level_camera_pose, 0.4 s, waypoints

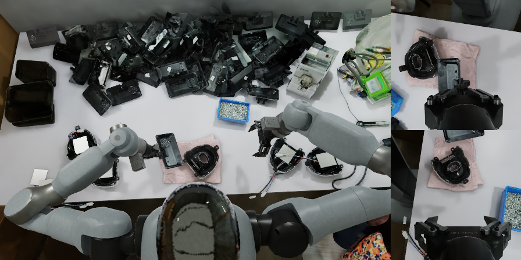R 217 1134 345, -37 93 -3, -8 0 100, 102. L -149 1175 308, 33 94 10, -90 34 -28, 2. Camera 1283, -1 94 34, 100 1 0
R554783336463593497492500600102 L463794327533594510410534472002

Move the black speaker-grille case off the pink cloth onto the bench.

L451794367532594510410534472000
